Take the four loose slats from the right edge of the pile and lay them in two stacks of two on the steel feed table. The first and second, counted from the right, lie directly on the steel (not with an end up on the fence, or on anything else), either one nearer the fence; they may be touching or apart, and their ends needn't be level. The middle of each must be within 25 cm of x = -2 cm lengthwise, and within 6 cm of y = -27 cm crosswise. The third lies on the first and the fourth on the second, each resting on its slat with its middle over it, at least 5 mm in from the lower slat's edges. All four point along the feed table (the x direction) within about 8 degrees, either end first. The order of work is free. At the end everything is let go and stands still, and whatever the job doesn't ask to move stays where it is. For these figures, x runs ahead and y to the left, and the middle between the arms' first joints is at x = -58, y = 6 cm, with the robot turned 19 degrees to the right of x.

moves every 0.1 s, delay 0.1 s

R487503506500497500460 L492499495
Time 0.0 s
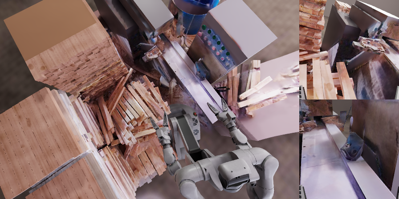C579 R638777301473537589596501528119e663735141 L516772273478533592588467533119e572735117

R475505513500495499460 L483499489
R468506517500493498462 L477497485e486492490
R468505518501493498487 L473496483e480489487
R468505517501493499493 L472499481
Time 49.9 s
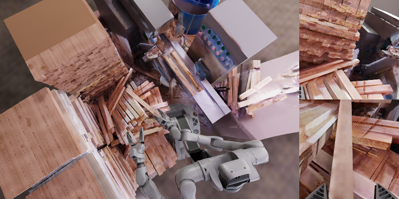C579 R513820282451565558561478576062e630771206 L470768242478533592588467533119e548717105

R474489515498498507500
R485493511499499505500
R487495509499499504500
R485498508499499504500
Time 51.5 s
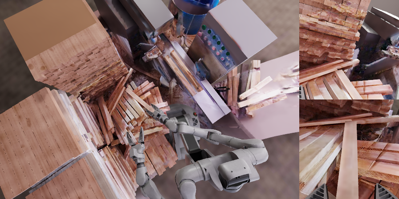C579 R498817292441560554560487579062e625769218 L470768242478533592588467533119e548717105

R497499500e502501507
R499499502
hold
hold
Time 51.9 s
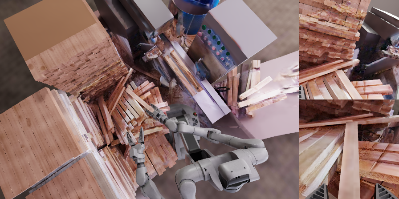C579 R497816292441560554560488579062e624768219 L470768242478533592588467533119e548717105

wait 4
R498514503
R497528508
R499522507
R499517510
R495518511
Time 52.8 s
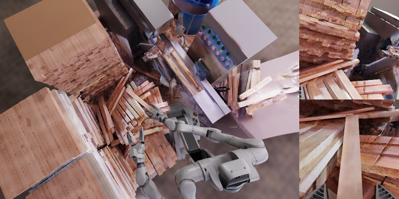C579 R496825294441560554560489579062e624768221 L470768242478533592588467533119e548717105

R492519513
R488515513
R489509510
R491505507
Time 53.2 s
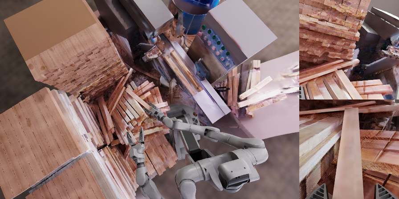C579 R493832298441560554560489579062e621766223 L470768242478533592588467533119e548717105

R495502504501499501460e498498508
R498499502501499500460e502500507
R502500504500500500460
R501500502500500500460
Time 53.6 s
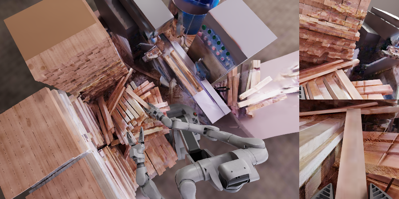C579 R491833299440560554560489579045e620765225 L470768242478533592588467533119e548717105

R501500501500500500460
R502489501
R502478502
R504461504
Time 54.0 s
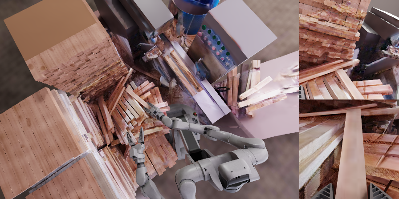C579 R491830299440560553560489579045e620765226 L470768242478533592588467533119e548717105

R507450504
R504465503
R501488501
hold
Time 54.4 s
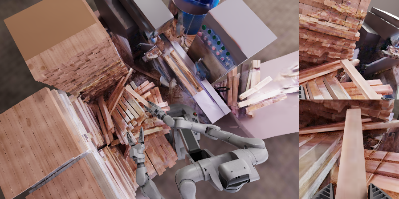C579 R493816299440560553560489579045e621765227 L470768242478533592588467533119e548717105

R501500502
R501499502
hold
hold
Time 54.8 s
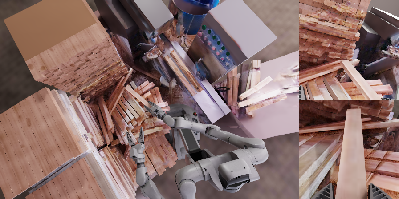C579 R493816300440560553560489579045e621766227 L470768242478533592588467533119e548717105

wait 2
R510492507500501500490
R520485514500502501490
R526483518499502501490
R527486515498502500490
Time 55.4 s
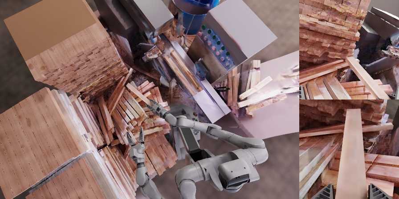C579 R498811304441559555561490578045e623766228 L470768242478533592588467533119e548717105

R526484515499503501490
R525484515499503501490
R526485515499503501490
R526485515499503501490
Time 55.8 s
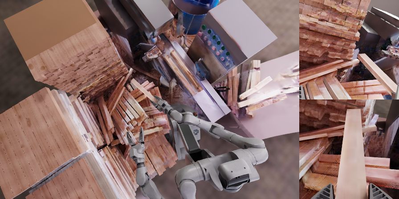C579 R508803312442559556565492576045e627768230 L470768242478533592588467533119e548717105

R525485514498503501490
R525485515498503501490
R525484515498503502490e509502508
R525484515499504502490e509501508
